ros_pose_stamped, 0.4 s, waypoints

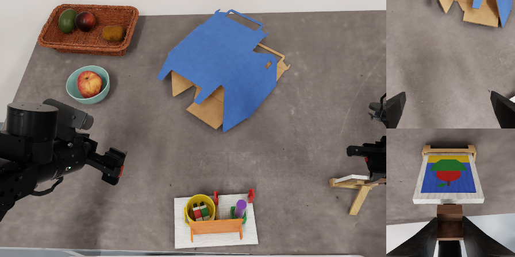R 204 -327 144, -19 3 -98, -12 -99 -1, 24. L 262 206 192, 57 -29 -77, -45 -89 0, 87. Camera -1 1 710, 50 5 -87, 0 -100 -5
right_pose: {position: {x: 0.2043, y: -0.3273, z: 0.1437}, orientation: {x: -0.994, y: 0.061, z: 0.095, w: 0.009}}
right_gripper: {position: 0.0236}
left_pose: {position: {x: 0.2619, y: 0.2056, z: 0.1916}, orientation: {x: 0.915, y: -0.217, z: 0.331, w: 0.079}}
left_gripper: {position: 0.0874}

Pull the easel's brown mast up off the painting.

right_pose: {position: {x: 0.2060, y: -0.3273, z: 0.1439}, orientation: {x: -0.994, y: 0.060, z: 0.088, w: 0.009}}
right_gripper: {position: 0.0503}
left_pose: {position: {x: 0.2616, y: 0.2057, z: 0.1920}, orientation: {x: 0.913, y: -0.219, z: 0.335, w: 0.078}}
left_gripper: {position: 0.0878}
